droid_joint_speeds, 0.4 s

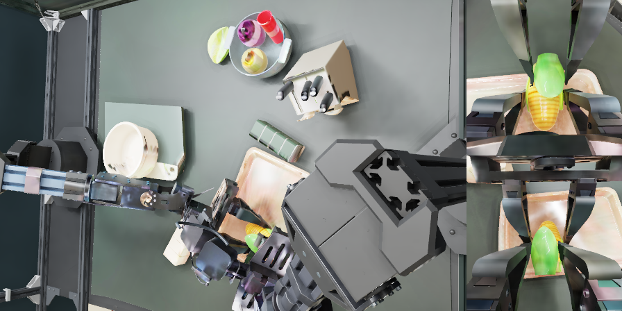R joints 41 9 39 -64 48 116, -130 -106 58, 31 59 -75, 88 -47 -1, 31. L joints -6 29 13 -81 16 97, -118 -96 31, -35 -65 -67, -88 48 0, 41. Camera 0 -500 746, 4 55 -84, 4 -84 -55

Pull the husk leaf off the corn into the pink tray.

[0.03, -0.10, -0.03, 0.12, 0.08, -0.14, 0.55, 0.00, -0.01, 0.01, -0.02, 0.00, 0.02, 0.38]
